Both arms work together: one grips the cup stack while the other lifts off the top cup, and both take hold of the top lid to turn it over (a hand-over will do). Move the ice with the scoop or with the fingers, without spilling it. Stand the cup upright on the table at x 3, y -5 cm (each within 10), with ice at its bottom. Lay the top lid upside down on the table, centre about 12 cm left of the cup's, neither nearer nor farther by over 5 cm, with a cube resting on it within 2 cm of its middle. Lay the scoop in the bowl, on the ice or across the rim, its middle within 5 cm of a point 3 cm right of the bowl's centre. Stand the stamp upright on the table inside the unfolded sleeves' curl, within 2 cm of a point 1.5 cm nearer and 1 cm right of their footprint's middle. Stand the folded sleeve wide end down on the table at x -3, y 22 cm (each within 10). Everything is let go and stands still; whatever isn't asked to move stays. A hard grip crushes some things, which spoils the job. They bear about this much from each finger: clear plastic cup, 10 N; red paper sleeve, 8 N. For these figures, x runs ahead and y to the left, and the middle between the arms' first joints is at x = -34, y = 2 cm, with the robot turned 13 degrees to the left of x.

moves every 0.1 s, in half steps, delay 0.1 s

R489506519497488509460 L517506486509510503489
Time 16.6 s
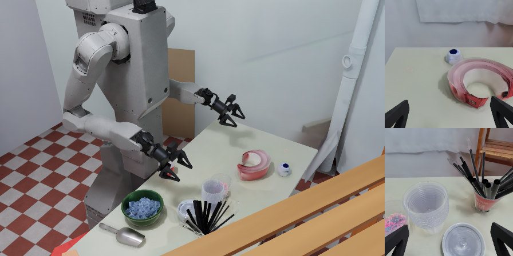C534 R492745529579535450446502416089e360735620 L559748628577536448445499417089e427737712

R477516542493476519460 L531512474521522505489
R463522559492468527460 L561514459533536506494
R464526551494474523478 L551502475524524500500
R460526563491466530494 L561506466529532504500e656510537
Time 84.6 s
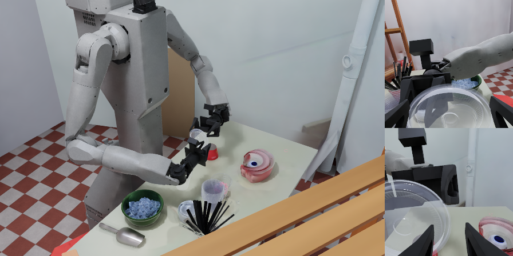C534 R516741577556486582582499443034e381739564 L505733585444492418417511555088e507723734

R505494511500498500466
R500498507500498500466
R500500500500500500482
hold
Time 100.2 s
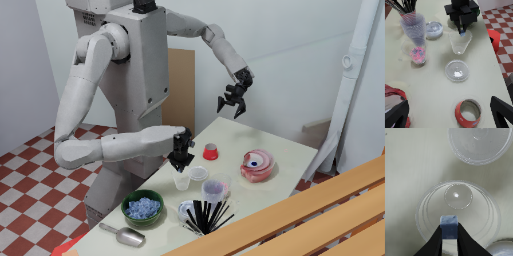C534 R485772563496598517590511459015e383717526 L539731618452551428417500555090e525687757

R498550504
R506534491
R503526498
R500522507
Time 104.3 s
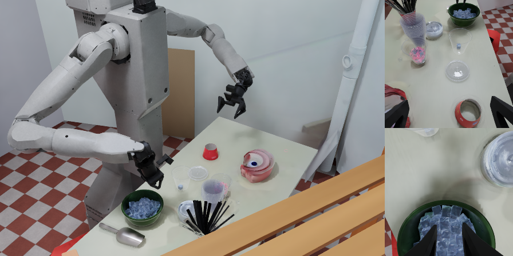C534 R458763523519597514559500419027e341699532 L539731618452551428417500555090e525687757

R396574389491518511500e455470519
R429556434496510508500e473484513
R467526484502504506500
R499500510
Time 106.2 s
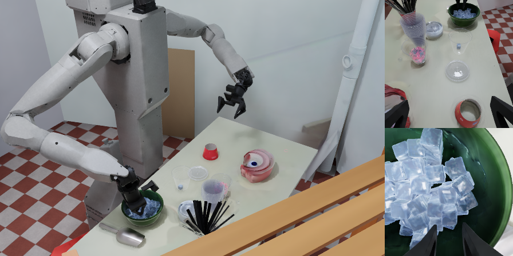C534 R445779508515598510552500415027e336698535 L539731618452551428417500555090e525687757

R500518500
R498520501
R501514504500500500485
R499508503500500500485
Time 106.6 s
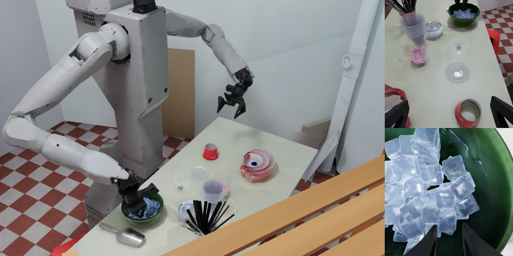C534 R445782508515598509552500415020e337699536 L539731618452551428417500555090e525687757

R501502502499500498493
hold
R498504504
R497504502
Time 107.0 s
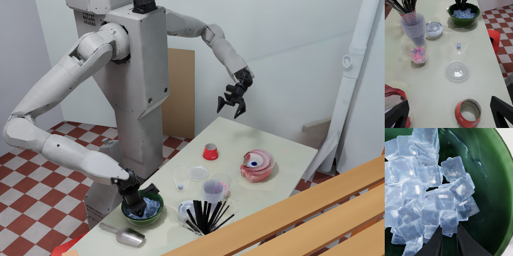C534 R445782508516598509552499415015e337699536 L539731618452551428417500555090e525687757

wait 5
R499482503
R501462502
R501426502
R504402499
R523412523498490501500
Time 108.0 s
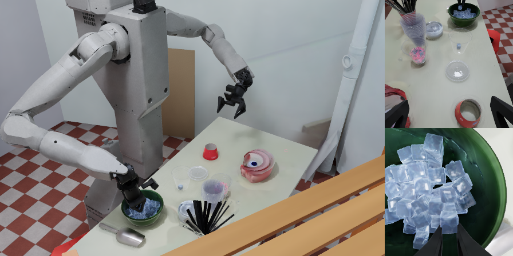C534 R445773509516598509552499414015e336697535 L539731618452551428417500555090e525687757

R540438552501480502500
R565462586504472499500
R589468589501468494500
R605468598500464493500e582550471
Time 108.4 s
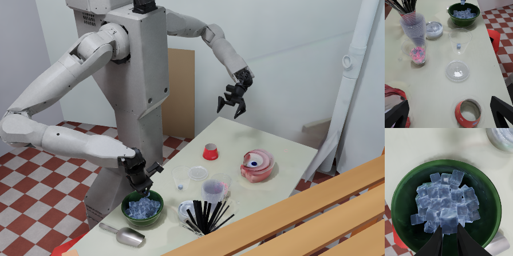C534 R452764521514598514562502422015e338693529 L539731618452551428417500555090e525687757

R618466614500458493500e601568475
R634462634502454492500e625584481
R648462656504448492500e648598487
R662458673504442492500e674606489
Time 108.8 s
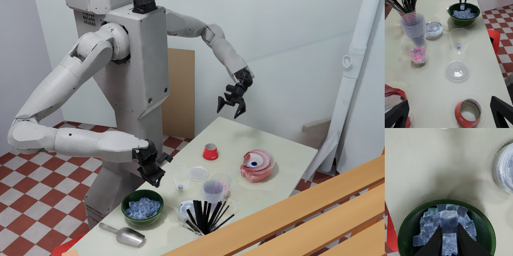C534 R463762534512598517574503433015e349700526 L539731618452551428417500555090e525687757

R677454687503436491500e702608492
R669470676492440488500e691600497
R660488665483444485500e679592505
R636502637474452483500e648576509
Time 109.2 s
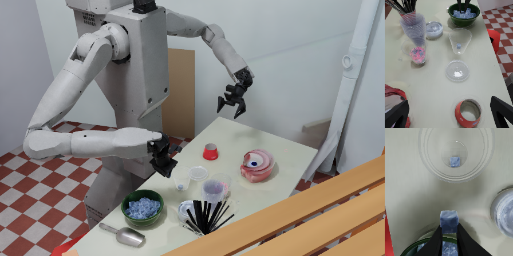C534 R473762546511598519582502443015e360708526 L539731618452551428417500555090e525687757

R609514608471462481500e613562513
R583508577476472482500e582542510
R552494545488486489500e549522505
R525484505497498495500
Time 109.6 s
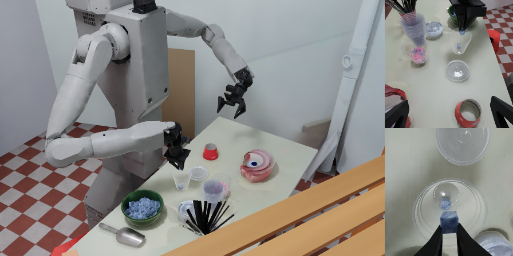C534 R487765563515598510591490460015e374716528 L539731618452551428417500555090e525687757

R509490482
R503496486
R500498493
R501498494
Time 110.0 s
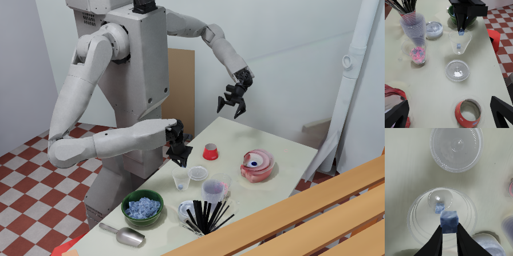C534 R489764563517598509591488461015e376717529 L539731618452551428417500555090e525687757

R501498494
R502498496
hold
hold
